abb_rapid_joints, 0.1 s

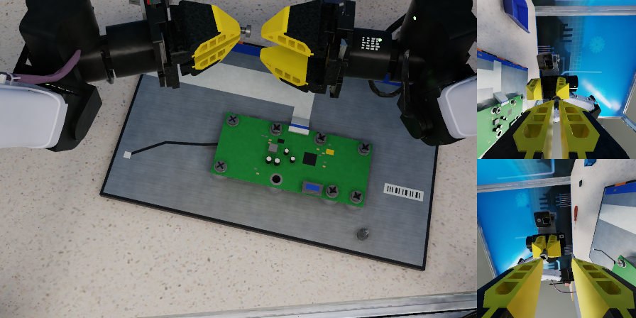R joints 16 108 40 64 -59 90, 342 -46 158, 22 98 -4, -7 -2 -100, 40. L joints -20 110 48 60 58 -89, 346 2 180, 15 -99 -2, 1 -2 100, 6. Camera -19 31 711, 37 -5 -93, -8 -100 2
T_ROB_R: MoveAbsJ [15.6,107.7,39.6,64.2,-59.5,90.0], vmax, fine, tool0;
T_ROB_R: g_MoveTo 39.9;
T_ROB_L: MoveAbsJ [-20.0,109.6,47.6,59.8,57.7,-88.6], vmax, fine, tool0;
T_ROB_L: g_MoveTo 6.3;

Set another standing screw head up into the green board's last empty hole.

T_ROB_R: MoveAbsJ [16.0,108.6,39.4,70.8,-60.6,91.7], vmax, fine, tool0;
T_ROB_R: g_MoveTo 40.3;
T_ROB_L: MoveAbsJ [-20.4,111.5,46.1,64.1,57.4,-90.3], vmax, fine, tool0;
T_ROB_L: g_MoveTo 0.0;
